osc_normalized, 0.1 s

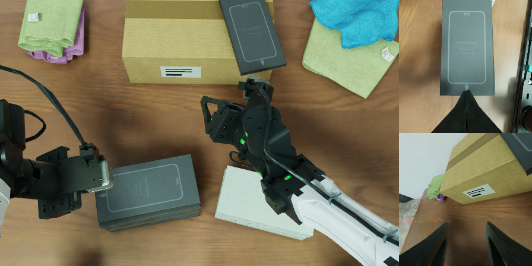R 360 -18 174, 77 49 -41, 12 -75 -65, 42. L 194 199 190, 9 -50 -86, -98 -19 0, 0. Camera 32 11 904, 35 0 -94, 0 -100 0

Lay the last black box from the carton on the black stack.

[0.056, -0.004, -0.022, 0.204, -0.018, -0.147, 0.09, 0.000, 0.000, 0.000, -0.001, 0.005, -0.001, 1.00]
